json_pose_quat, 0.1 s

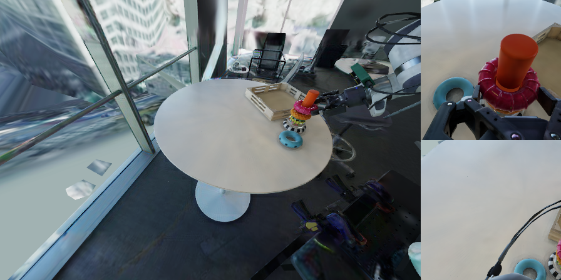R 539 -135 120, 63 52 -58, 63 -77 -1, 87. Camera 279 510 466, 60 -34 -72, -47 -88 2
{"arm": {"position": [0.539, -0.135, 0.120], "rotation": [0.157, -0.839, -0.297, -0.428], "gripper": 0.087}}

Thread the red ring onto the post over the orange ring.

{"arm": {"position": [0.541, -0.134, 0.115], "rotation": [0.154, -0.838, -0.292, -0.434], "gripper": 0.052}}
